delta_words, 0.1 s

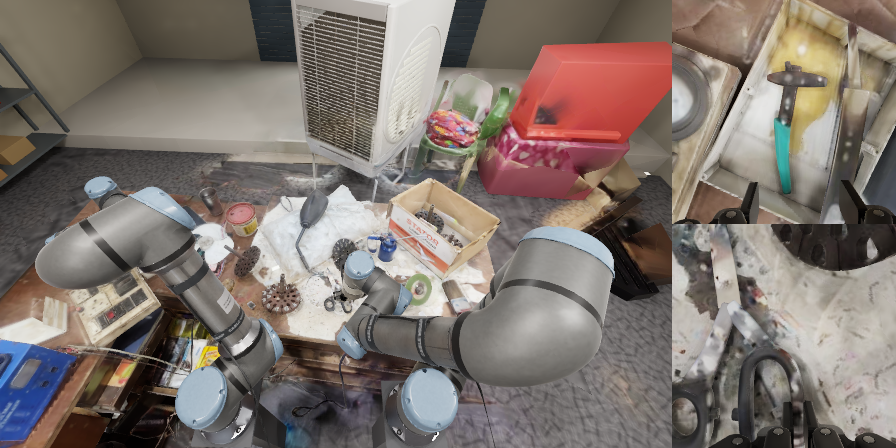R 42 935 459, -4 99 16, 98 0 21, 10. L -735 869 663, -8 99 7, 38 -4 92, 58. Camera 955, -1 76 65, 100 1 0

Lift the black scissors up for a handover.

R left 2 up 26 tipaway 0 close 10 L right 0 tipaway 0 open 1
